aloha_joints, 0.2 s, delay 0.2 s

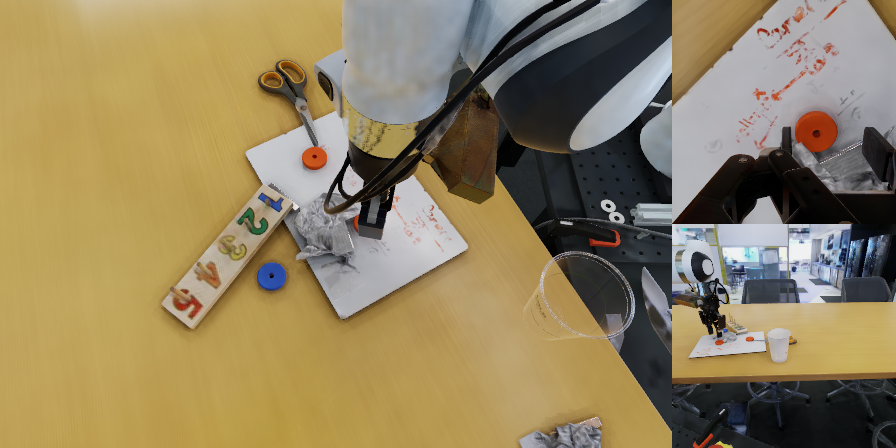R joints 3 14 14 -135 -7 149 33, 483 159 60, -1 1 -100, 18 98 0, 55. Camera 520 427 544, 3 -45 -89, -100 -4 -1
[0.056, 0.242, 0.249, -2.365, -0.126, 2.596, 0.584, 0.62]

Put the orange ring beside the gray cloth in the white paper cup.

[0.062, 0.278, 0.233, -2.350, -0.163, 2.620, 0.624, 0.62]
